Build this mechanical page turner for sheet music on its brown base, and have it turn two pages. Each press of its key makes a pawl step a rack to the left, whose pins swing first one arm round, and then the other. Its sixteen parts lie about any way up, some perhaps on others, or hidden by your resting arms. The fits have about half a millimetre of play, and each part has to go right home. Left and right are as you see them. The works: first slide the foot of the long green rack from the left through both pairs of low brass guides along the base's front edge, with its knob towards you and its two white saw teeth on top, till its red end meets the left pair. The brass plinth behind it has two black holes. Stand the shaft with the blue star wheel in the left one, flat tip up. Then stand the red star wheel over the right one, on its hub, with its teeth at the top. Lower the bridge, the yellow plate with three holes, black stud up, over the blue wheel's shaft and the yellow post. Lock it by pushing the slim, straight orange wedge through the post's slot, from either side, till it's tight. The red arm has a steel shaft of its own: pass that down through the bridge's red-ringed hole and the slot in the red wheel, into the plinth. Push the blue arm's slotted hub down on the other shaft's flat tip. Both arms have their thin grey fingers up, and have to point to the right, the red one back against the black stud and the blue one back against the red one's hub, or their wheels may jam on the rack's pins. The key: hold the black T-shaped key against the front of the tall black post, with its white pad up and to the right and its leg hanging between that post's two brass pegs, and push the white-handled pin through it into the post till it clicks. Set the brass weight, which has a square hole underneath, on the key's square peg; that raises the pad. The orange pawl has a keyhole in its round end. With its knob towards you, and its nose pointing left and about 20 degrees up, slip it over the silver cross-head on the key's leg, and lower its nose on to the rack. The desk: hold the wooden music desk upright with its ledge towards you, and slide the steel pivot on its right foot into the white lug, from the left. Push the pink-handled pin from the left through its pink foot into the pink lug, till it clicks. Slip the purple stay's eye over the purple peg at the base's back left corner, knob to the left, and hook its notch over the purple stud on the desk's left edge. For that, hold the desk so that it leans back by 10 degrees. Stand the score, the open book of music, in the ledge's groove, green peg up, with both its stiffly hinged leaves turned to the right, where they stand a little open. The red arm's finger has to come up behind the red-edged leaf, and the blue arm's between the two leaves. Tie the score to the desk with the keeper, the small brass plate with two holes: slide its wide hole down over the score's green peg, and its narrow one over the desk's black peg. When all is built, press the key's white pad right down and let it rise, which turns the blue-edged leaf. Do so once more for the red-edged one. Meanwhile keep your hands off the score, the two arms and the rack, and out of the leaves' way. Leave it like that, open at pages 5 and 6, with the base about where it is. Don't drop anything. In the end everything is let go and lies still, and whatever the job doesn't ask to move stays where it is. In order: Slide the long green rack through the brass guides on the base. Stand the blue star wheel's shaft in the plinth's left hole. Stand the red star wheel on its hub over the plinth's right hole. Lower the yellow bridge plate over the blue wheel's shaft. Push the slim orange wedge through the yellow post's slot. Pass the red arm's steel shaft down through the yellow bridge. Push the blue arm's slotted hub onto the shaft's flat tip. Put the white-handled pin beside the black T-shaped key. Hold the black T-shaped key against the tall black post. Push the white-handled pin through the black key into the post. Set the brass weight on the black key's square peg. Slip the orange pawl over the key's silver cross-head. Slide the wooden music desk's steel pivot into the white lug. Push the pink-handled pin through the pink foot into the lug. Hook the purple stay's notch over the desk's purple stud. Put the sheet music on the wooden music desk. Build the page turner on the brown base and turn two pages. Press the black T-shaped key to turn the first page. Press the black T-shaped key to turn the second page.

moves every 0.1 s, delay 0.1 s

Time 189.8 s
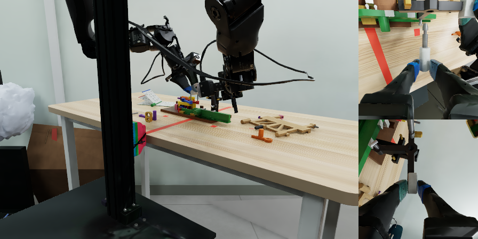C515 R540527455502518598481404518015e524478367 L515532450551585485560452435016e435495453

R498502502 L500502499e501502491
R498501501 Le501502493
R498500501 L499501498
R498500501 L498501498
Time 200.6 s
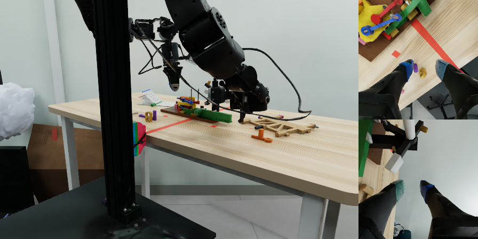C515 R546529452497503600496400503024e513490378 L494534470511599492507492401037e435479477

L467510509508517506500e482490510
L468509510508517506500
L483505505504511503500
L481506506504511503500
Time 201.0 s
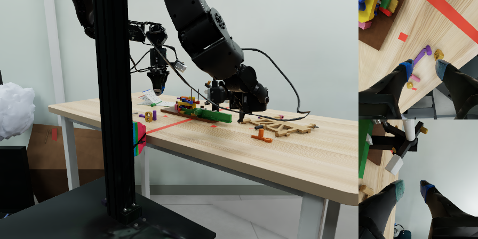C515 R546529452497503600496400503024e513491379 L483538473502600500488500401037e429476480

Re494504504 L474508508506515504500
Re493504504 L479506506504510503500
R502498500 L480507503504510503500e485505495
L474509506506515505500e481506493
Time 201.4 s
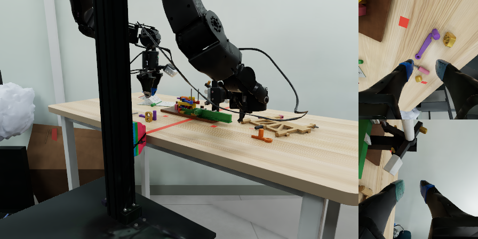C515 R546529453497502600496400502024e511491380 L474540477498600508472507404037e424475481

R499501499 L466512506506516507500
L468511508506516506500
L470511505506517506500
L470510505506517507500e480504490
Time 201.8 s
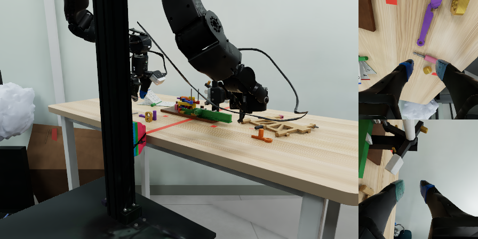C515 R546529452498503600496400503024e511492380 L460544482492597521448514416037e416475479

L473510504505517507500e480506487
Re495503505 L475510503505515506500
Re495503505 L486506501503509503500
R502499500 L488505500502509504500
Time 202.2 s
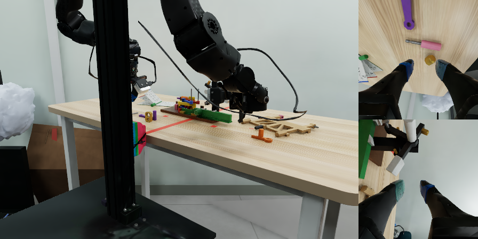C515 R545529452497503600496400503024e510492380 L452547484489594531432515429037e410476476

L488505501504512504500e491503492
L486505501504510504500e489504490
L489506498502509504500
L493504501503509503500
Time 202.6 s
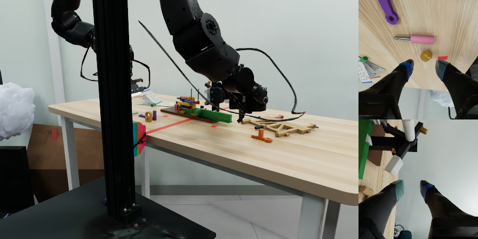C515 R546529452497503600496400502024e510492381 L447549486489591539420515442037e406476474

L493504501502508503500
L492504499501508504500
L493504501503510504500e494504493
L493504501505512505500e494505491
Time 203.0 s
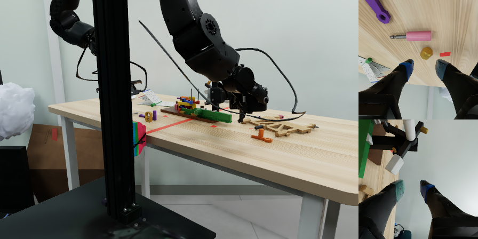C515 R546529452497503600496400503024e510492381 L445550487490589544414515452037e405476474

Re496502504 L493505498503509504500
Re496502504 L497503498501504502500
R502499500 L498502498
L499502499
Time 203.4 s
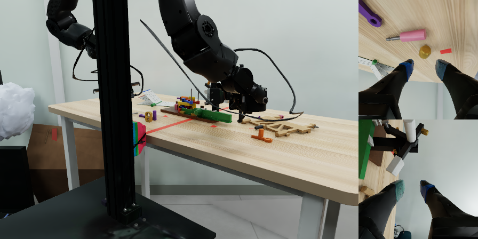C515 R545529452497503600496400502024e509493382 L444550487492587549409514461037e404477472

L499502498
L499502499
L499502498
hold
hold
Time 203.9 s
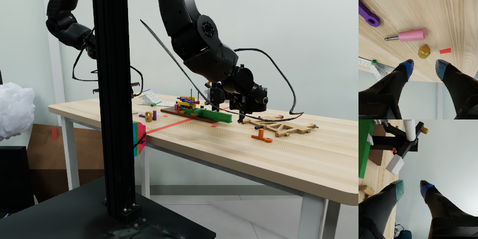C515 R546530452497503600496400503024e509493382 L443550487492586549409513461037e404477472

hold
hold
L501505502
L501510505499500500500
L501510507
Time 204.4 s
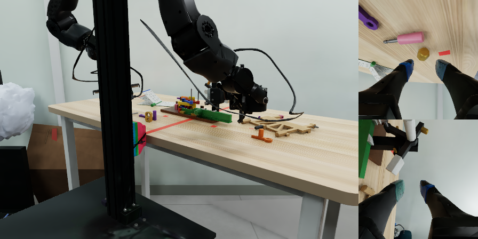C515 R546530452497503600496400503024e509493382 L443553486491587548408512461037e404477471

L501504506
L502503506
L503504506e499503496
L502505506e499504495
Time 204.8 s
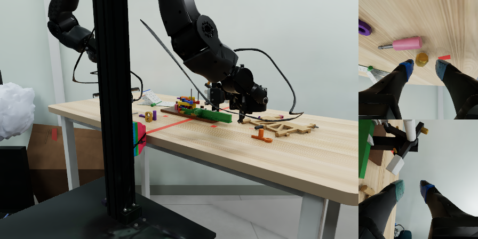C515 R546530452497503600497400503024e509493382 L443555488491587548408511462037e405478471

L500506505
L499506504
L500503504
L501501503500500499463
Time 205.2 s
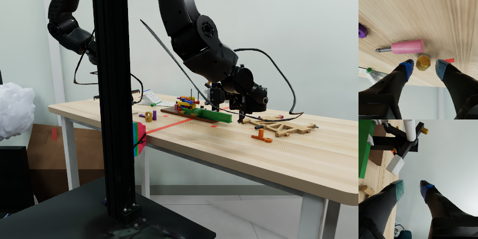C515 R545530452497503600497400503024e509493382 L442558489490587548408511462037e405479470

L502499502500500498463
L502498503501500499477
L502499502501500499478
L501499502501500499478
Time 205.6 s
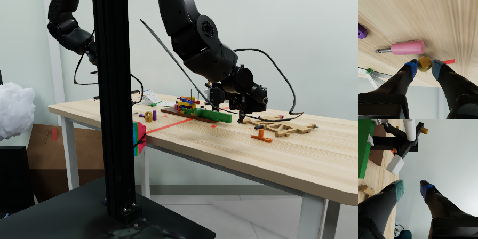C515 R545530452497503600497400503024e509493382 L443558489491588548408512462024e405479470

L501499502
L501499501
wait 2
L503495498494498496490
L507491494488496491490
